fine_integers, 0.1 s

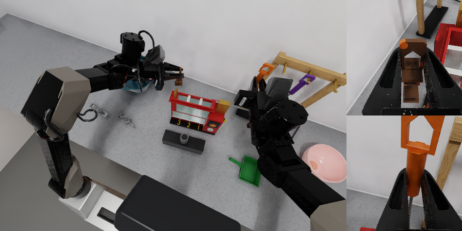R 501 -96 336, 96 26 -8, 27 -96 1, 16. L 480 144 273, 50 -83 -24, -86 -48 -16, 22. Camera 128 4 727, 38 18 -91, 42 -91 0
50091,-9584,33569,-21694,-3005,-19991,1612,47965,14374,27289,17708,-12006,15203,2154

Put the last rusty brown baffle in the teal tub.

50708,-12243,31939,-22208,-2510,-19922,0,48473,17601,26204,18692,-11548,15639,0
